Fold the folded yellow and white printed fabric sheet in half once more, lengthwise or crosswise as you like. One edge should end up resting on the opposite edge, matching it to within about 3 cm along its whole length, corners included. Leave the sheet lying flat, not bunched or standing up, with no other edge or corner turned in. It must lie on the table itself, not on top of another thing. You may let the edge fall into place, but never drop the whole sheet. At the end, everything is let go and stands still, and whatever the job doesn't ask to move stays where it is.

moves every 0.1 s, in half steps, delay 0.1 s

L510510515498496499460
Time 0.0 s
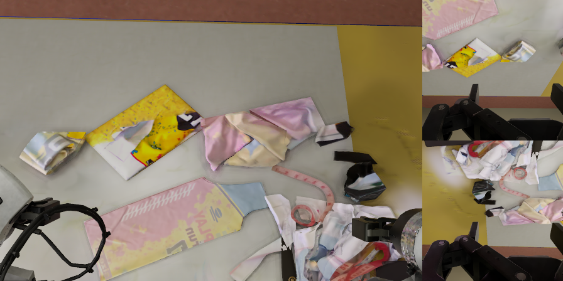C564 R575708321502590543400501502089e558659174 L427703327502587549400501502088e438659177

L518520532496494499460
L535540565494486498460
L552556592491480495464
L569574618487476494480
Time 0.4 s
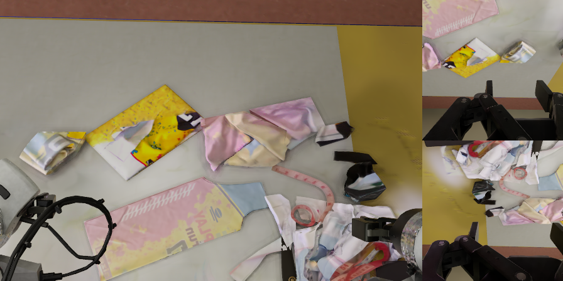C564 R575708321502590543400501502089e558659174 L429706331500588548400501498052e438655181

L578584638485474494488
L583584650483472493500
L583584656482472491500
L580584659482470491500
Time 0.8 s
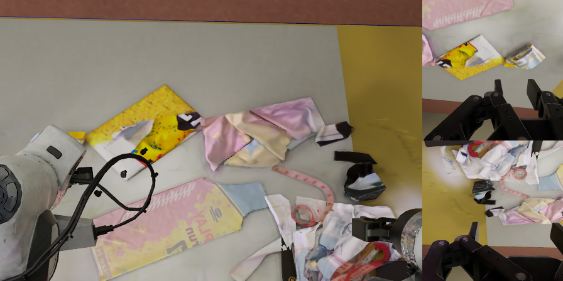C564 R575708321502590543400501502089e558659174 L441720349495591541401502484036e442640206

L576586660484470491500
L572586659484470491500
L570588658485470494500
L570588658487470494500
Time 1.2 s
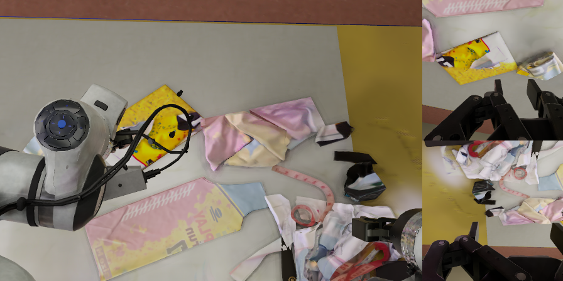C564 R575708321502590543400501502089e558659174 L451732366494594533404504471036e444633234

L570590658487470494500
L571592656487470494500
L569594654485470495500
L569598649485468495500
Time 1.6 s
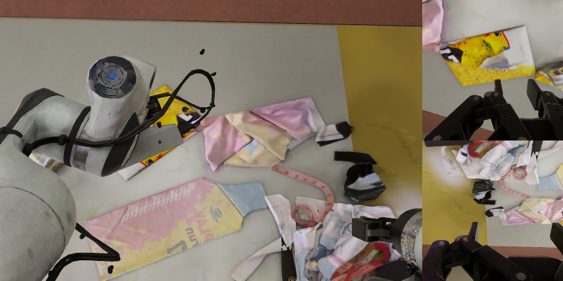C564 R575708321502590543400501502089e558659174 L463748388493597525411505456036e443639267

L573600649484468497500
L574604645484470497500
L570606646485470500500
L562600637487472500500
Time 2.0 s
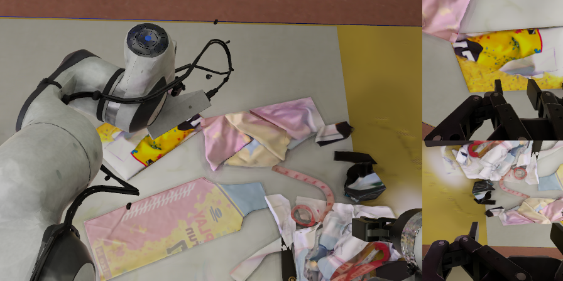C564 R575708321502590543400501502089e558659174 L474764406494599516418504443036e445653291

L555594627489474501500
L544578607491478502500
L536564590493480502500
L525544570496484501500
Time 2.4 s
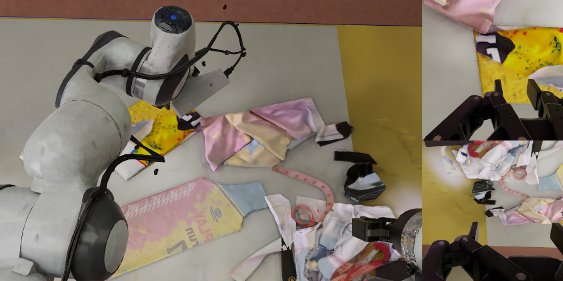C564 R575708321502590543400501502089e558659174 L481777419494599510424502435036e449670306

L520526554498486501500
L515510536498490501500
L510498522499492502500
L508492515
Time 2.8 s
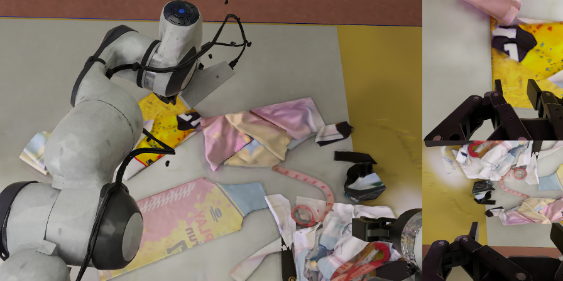C564 R575708321502590543400501502089e558659174 L483783426493599508427500431036e452682312

L506490508
L505490506
L505492504
L505494504
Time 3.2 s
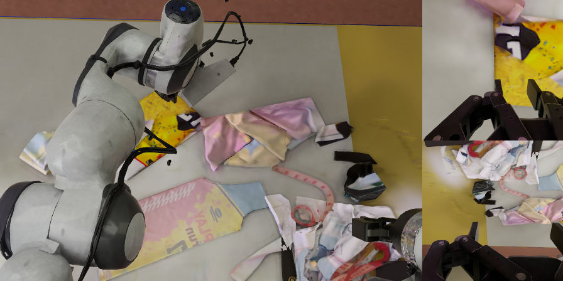C564 R575708321502590543400501502089e558659174 L483782427493599508428500430036e453683312

L505498504
hold
hold
hold
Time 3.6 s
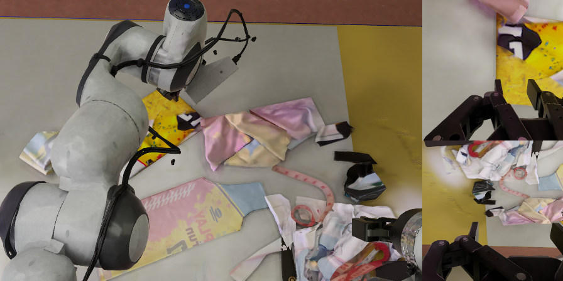C564 R575708321502590543400501502089e558659174 L484782427492599508429500430036e454684312

hold
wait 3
L505510506
L511522514
L517542520
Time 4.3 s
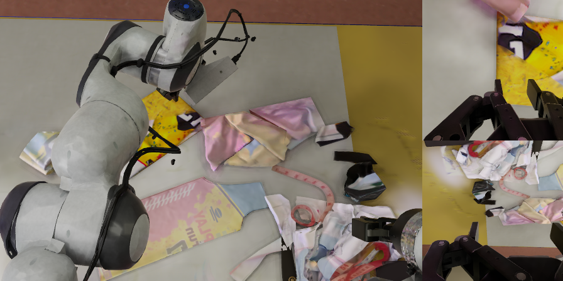C564 R575708321502590543400501502089e558659174 L484783427492599507429500429036e454686313

L520556523
L519550520
L514548517
L508540515
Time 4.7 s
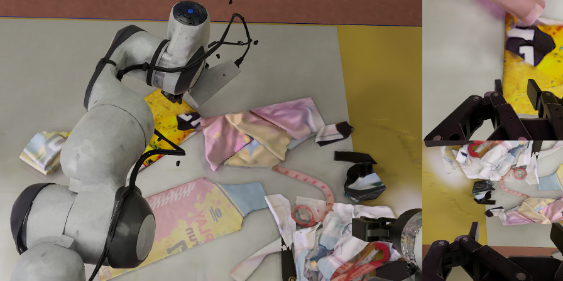C564 R575708321502590543400501502089e558659174 L486789429493599507429500429036e455691315

L505534512
L503528511
L502524509
L502522509
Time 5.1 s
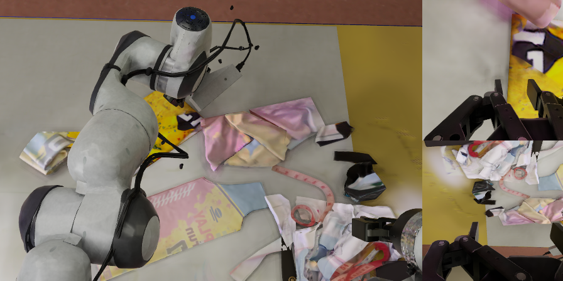C564 R575708321502590543400501502089e558659174 L487795430492599507429499429036e456697316

L502520507
L502518507
L502518509
L502514509
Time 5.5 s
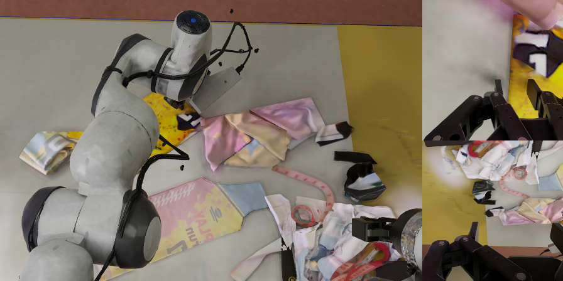C564 R575708321502590543400501502089e558659174 L487798430492600506429499429036e457699316

L502514509
L502512509502500499464
L502512507502500499464
L502512507502500499464
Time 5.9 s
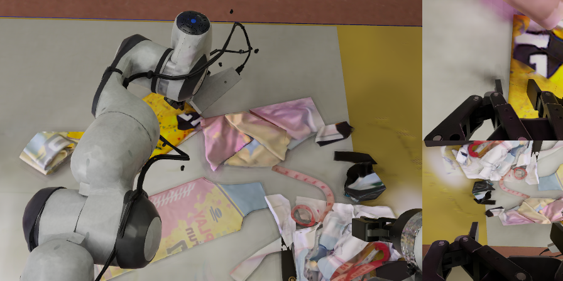C564 R575708321502590543400501502089e558659174 L487798430492600506429499429028e457699316

L503514505502500499480
L501518502500502500492
L501514502502502501492
L501512502502502501492
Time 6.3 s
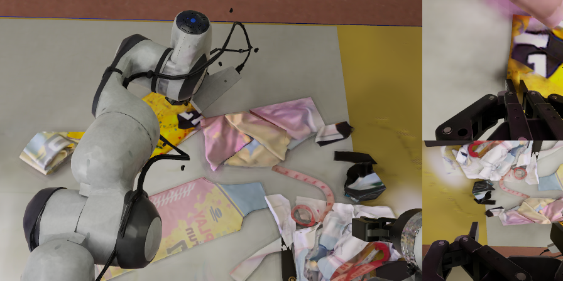C564 R575708321502590543400501502089e558659174 L487798431492599507430499429009e457700316

L501512502
L501510502
L501510502
L501510502
L501510502
L501508502
L499508502
L499508502
L499508502
L499508502
L499508502
L499508502
L499508502
L499508502
L499508502
L499508502
L499508502
L498486499499500498491
L497466497
L490436491501502490491
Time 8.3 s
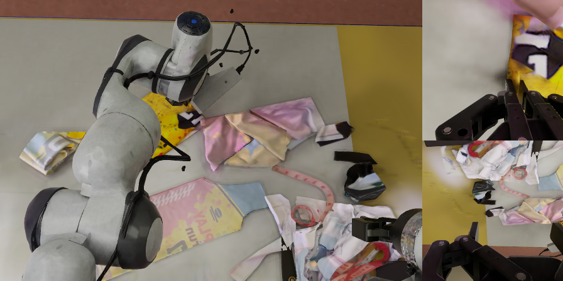C564 R575708321502590543400501502089e558659174 L487798431492599507430500429009e457700316

L484408485505502483491
L469384470509506476491
L454370451510508472491
L442372427513510470491
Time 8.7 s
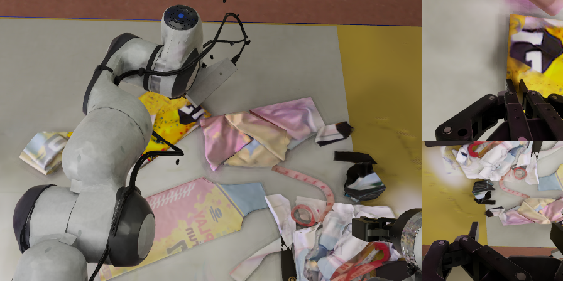C564 R575708321502590543400501502089e558659174 L485789434503599513431511428009e451690314

L437380410513510470492
L435398395514512473491
L435414387514512475491
L455436399511512484491
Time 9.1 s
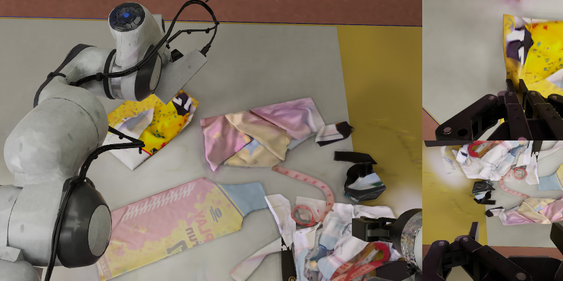C564 R575708321502590543400501502089e558659174 L475775429519596521433529431009e439672307

L455450399513512485491
L454454401515512484491
L467462415512512487491
L453470411514512487492
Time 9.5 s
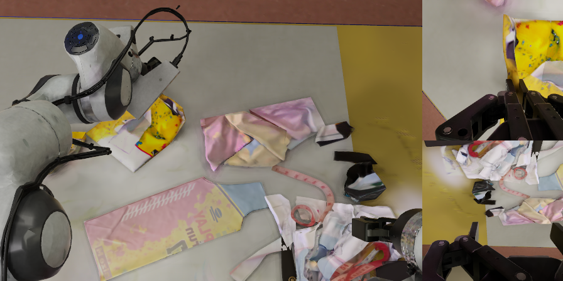C564 R575708321502590543400501502089e558659174 L468772421529592527436539434009e430662300

L448474408517512486492
L462476418515512490491
L455490414517512491491
L453500413520512489491
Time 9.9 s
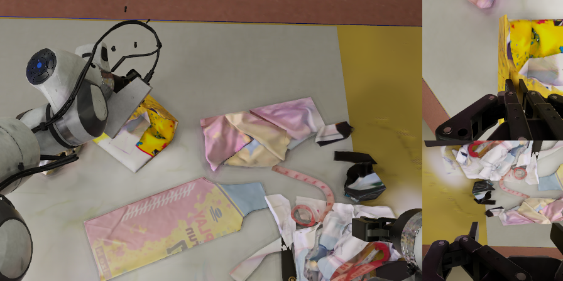C564 R575708321502590543400501502089e558659174 L459771414538587532439550439009e420658294

L468500424517512492491
L466514423517512491491
L468526430520512487491
L483524443520512489491
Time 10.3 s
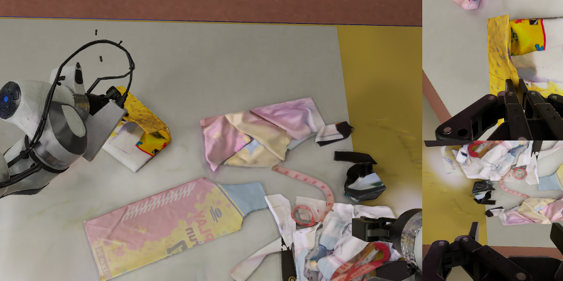C564 R575708321502590543400501502089e558659174 L450774405546580539442560445009e407659288

L483530445520510487491
L487528450519510485492
L493524454519508485492
L504510466515508490492
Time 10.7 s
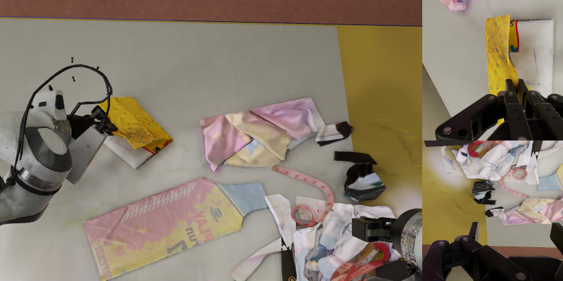C564 R575708321502590543400501502089e558659174 L443782399552573544447568450009e393666284

L508502471514508494491
L512496474511508499491
L514492473510510501492
L512488472510510503492
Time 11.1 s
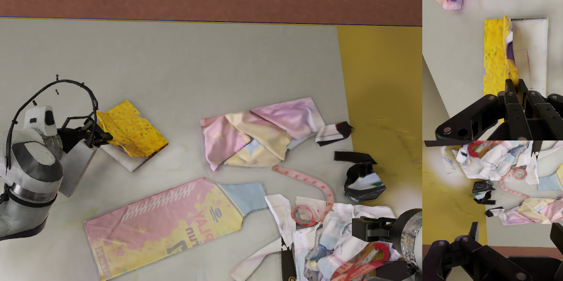C564 R575708321502590543400501502089e558659174 L441786398555569547451572451009e385673282

L512486472510510503491
L512486472510508503492
L512488472510508503491
L512488472510510503492
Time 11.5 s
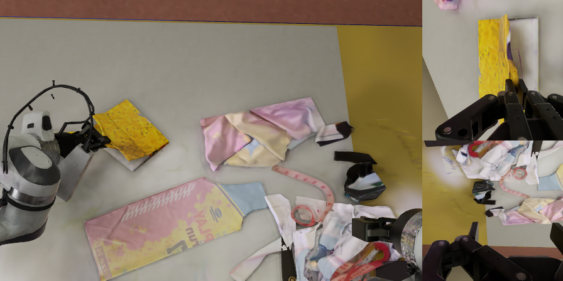C564 R575708321502590543400501502089e558659174 L439788396556568548452573452009e382675281

L514484473510510503492
L517478478509510505492
L521474479509510505491
L522470481508510507491
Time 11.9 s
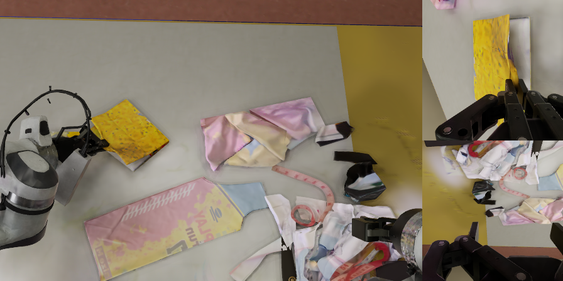C564 R575708321502590543400501502089e558659174 L438790396557567548453574452009e381677281

L522470481508510507492
L520470481508510507492
L517476478505510506491
L510486480503508505492
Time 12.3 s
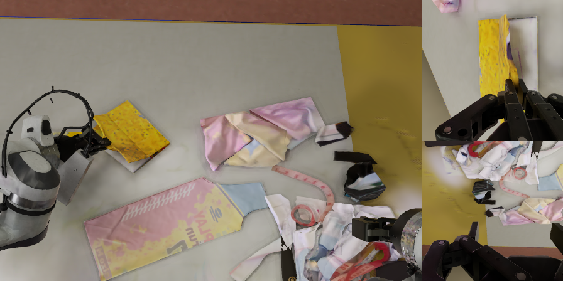C564 R575708321502590543400501502089e558659174 L440788395557566549451575455009e380677280

L503494484
L497498491
L497498497
hold
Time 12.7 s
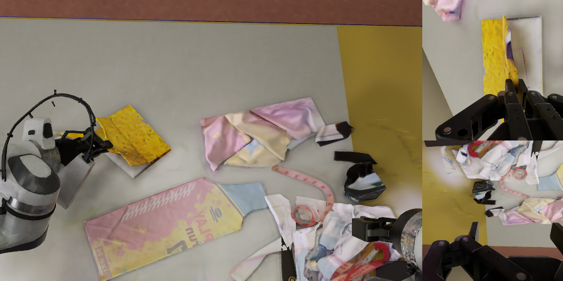C564 R575708321502590543400501502089e558659174 L441786393557566548449575458009e380676278

hold
hold
L501502502
L503504503
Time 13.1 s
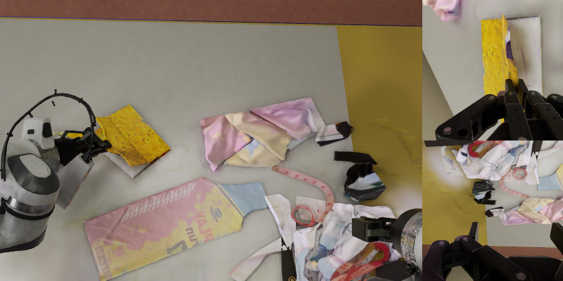C564 R575708321502590543400501502089e558659174 L441786393557567548448574458009e380675278

L503504503
L503504503
L501504502
L499504502
hold
L499500504
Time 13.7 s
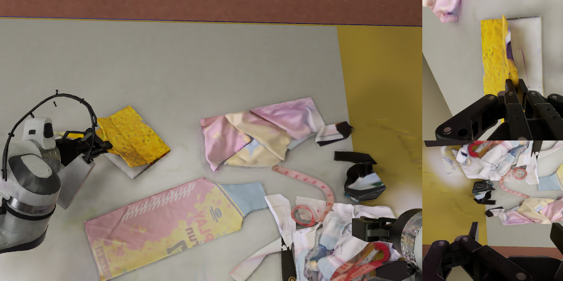C564 R575708321502590543400501502089e558659174 L441786393557567548448574458009e380675278

L499498504
L501498504
L499498504
L499498504
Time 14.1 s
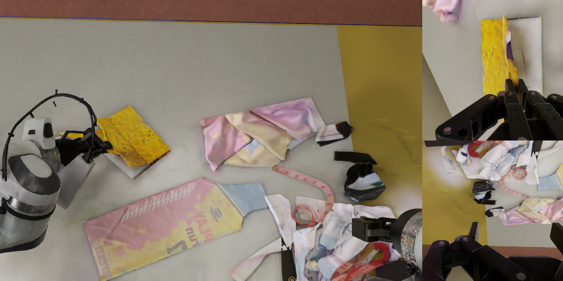C564 R575708321502590543400501502089e558659174 L441786393557567547448574457009e381675278

hold
hold
hold
L500502500500498500516
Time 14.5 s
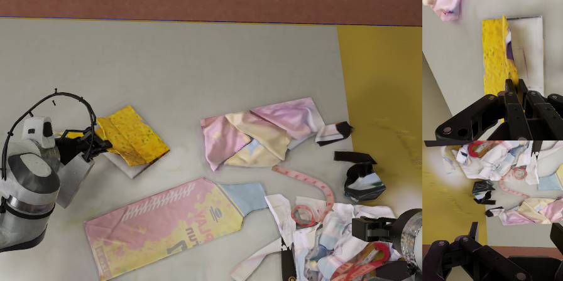C564 R575708321502590543400501502089e558659174 L441786393557567548448574457009e381675278

L500502500500498500516
L500500500500500500516
L500500500500500500507
hold
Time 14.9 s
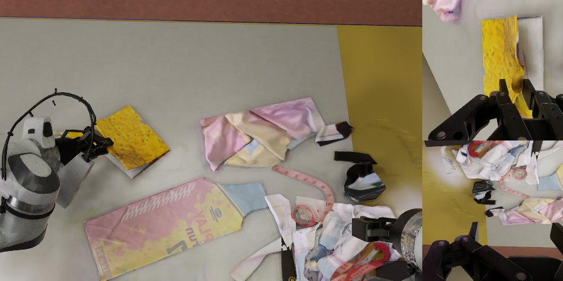C564 R575708321502590543400501502089e558659174 L441786393557567548448574457024e381675278

hold
hold
hold
hold
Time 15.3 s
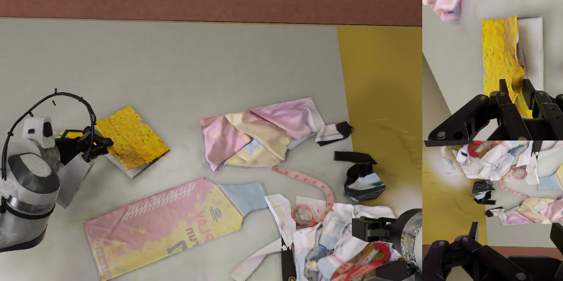C564 R575708321502590543400501502089e558659174 L441786393557567548448574457024e381675278

hold
hold
L495486496494500505506
L488472490490500512506
L482446484483500522540
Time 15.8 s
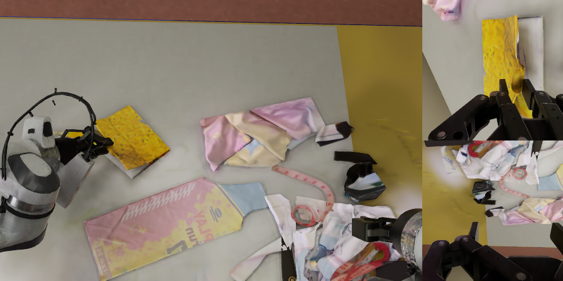C564 R575708321502590543400501502089e558659174 L441786393557567547449574456027e382673278

L475424478476500533540
L474408476470500539540
L474398474468500545527
L479392479468500545514
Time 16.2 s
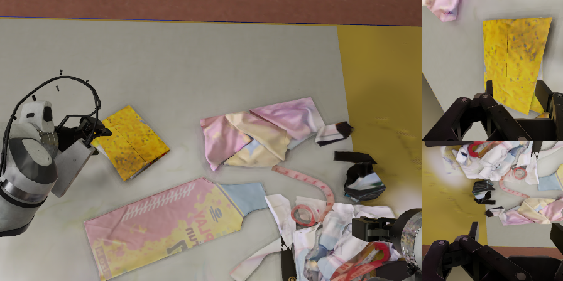C564 R575708321502590543400501502089e558659174 L439775392548580537439560448069e399656277

L482394484468500545500
L483418487474500538500
L483444489478500531500
L481482488484500518500
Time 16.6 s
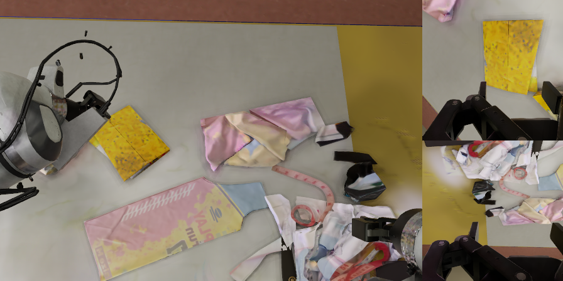C564 R575708321502590543400501502089e558659174 L440757392530592527430540442070e421642272

L477512487489500509500
L476528489493502504500
L476532489493502502500
L480532490493502502500
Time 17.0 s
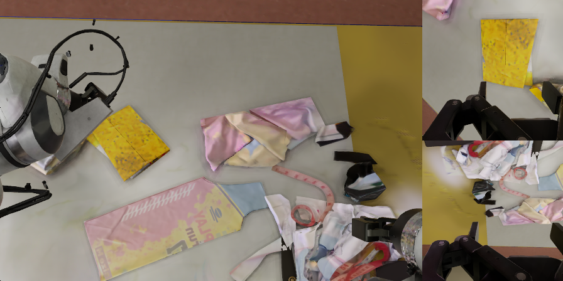C564 R575708321502590543400501502089e558659174 L439754392527593525429537440070e425641271

L484530489493504502500
L490526493
L494520498
L498512501
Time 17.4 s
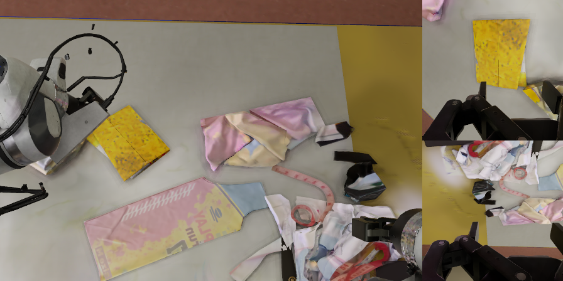C564 R575708321502590543400501502089e558659174 L438757390526594522428534440070e424641272

L499502504
L500496506
L498492506
L499494502
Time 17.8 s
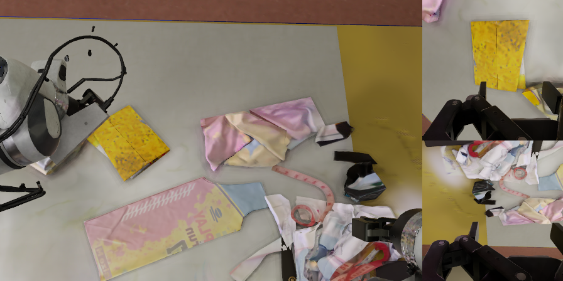C564 R575708321502590543400501502089e558659174 L437759390526594522428534440070e423642273

hold
hold
hold
hold
